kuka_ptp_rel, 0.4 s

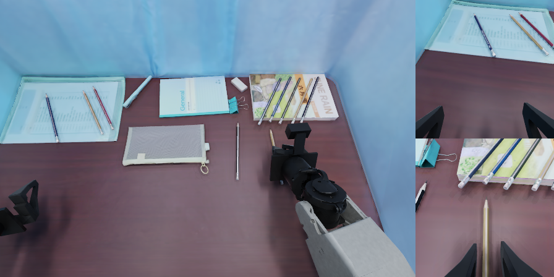R joints 22 -27 8 113 -31 -34 -16, 466 -261 29, 77 5 -64, 7 -100 0, 24. L joints -45 28 3 -127 34 17 -25, 352 342 90, 85 15 -51, 17 -99 0, 79. Camera 250 -69 553, 43 -1 -90, -1 -100 0

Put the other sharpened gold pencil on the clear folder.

R: PTP_REL {A1 -0.31, A2 0.00, A3 0.92, A4 -1.51, A5 0.27, A6 1.49, A7 -0.02}
R: GRIP(25.4)
L: GRIP(80.4)
